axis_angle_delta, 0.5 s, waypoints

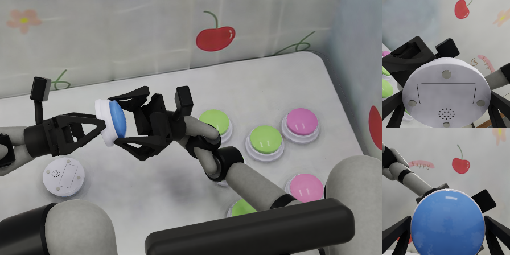R 412 99 265, -10 84 54, 99 3 14, 80. L 412 125 264, 0 -99 15, -60 12 79, 87. Camera -176 86 1109, 54 -11 -83, -21 -98 0

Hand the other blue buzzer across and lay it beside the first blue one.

right position: 0.1 -0.7 0.0; rotation: 0.74 -0.37 -0.56 0.1; gripper: 9.0
left position: -0.1 0.5 -0.4; gripper: 4.6
